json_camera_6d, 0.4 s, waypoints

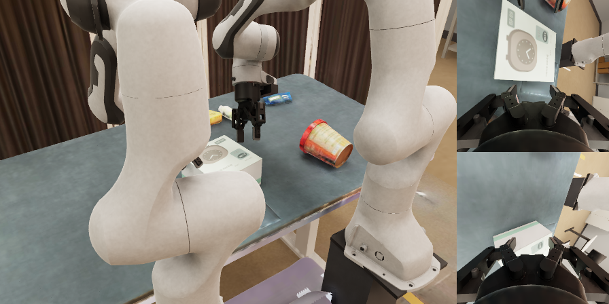R 57 -40 1209, 1 100 -6, 52 -6 -85, 75. L -101 34 1101, 54 78 31, 59 -10 -80, 75. Camera 764, 0 -82 -57
{"right": {"position": [0.057, -0.040, 1.209], "rotation": [0.854, 0.021, 0.519, 0.520, -0.057, -0.852], "gripper": 0.075}, "left": {"position": [-0.101, 0.034, 1.101], "rotation": [0.594, -0.616, 0.518, 0.593, -0.100, -0.799], "gripper": 0.075}}

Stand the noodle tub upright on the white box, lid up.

{"right": {"position": [0.111, -0.125, 1.173], "rotation": [0.933, 0.099, 0.347, 0.358, -0.140, -0.923], "gripper": 0.075}, "left": {"position": [-0.051, -0.029, 1.064], "rotation": [0.416, -0.674, 0.611, 0.616, -0.285, -0.734], "gripper": 0.075}}
